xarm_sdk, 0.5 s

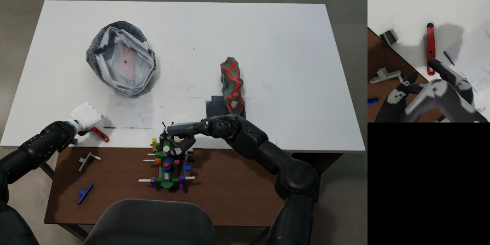R 440 32 172, -73 64 -25, 65 76 1, 18, tips -74 91 151, -80 133 160, -83 101 130, -110 121 131, -96 103 84. L 570 300 76, -4 -15 -99, 79 -61 7, 33, tips 65 94 155, 69 148 160, 74 111 130, 101 133 132, 88 112 84. Camera 28 -40 1102, 49 2 -87, 5 -100 1
right.set_servo_cartesian([440.2, 31.6, 171.7, 176.8, -75.7, 142.2])
right.set_gripper_position(186)
right.move_thumb(-74.0, 91.4, 150.9)
right.move_index(-80.1, 133.3, 160.1)
right.move_middle(-82.7, 101.5, 129.6)
right.move_ring(-110.3, 120.9, 130.8)
right.move_little(-96.5, 103.3, 84.4)
left.set_servo_cartesian([569.8, 300.5, 76.3, 176.2, 8.2, 52.1])
left.set_gripper_position(326)
left.move_thumb(65.4, 93.9, 155.1)
left.move_index(69.5, 148.3, 160.0)
left.move_middle(73.8, 110.9, 130.1)
left.move_ring(101.2, 132.7, 132.2)
left.move_little(88.4, 111.7, 83.6)

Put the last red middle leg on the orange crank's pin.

right.set_servo_cartesian([441.1, 30.8, 169.5, 179.9, -75.5, 138.4])
right.set_gripper_position(0)
right.move_thumb(-74.1, 91.0, 151.0)
right.move_index(-80.1, 133.0, 160.0)
right.move_ring(-110.3, 120.8, 130.8)
left.set_servo_cartesian([572.1, 296.2, 50.2, 178.8, 2.1, 53.9])
left.set_gripper_position(301)
left.move_thumb(65.3, 93.7, 155.2)
left.move_middle(73.7, 110.9, 130.0)
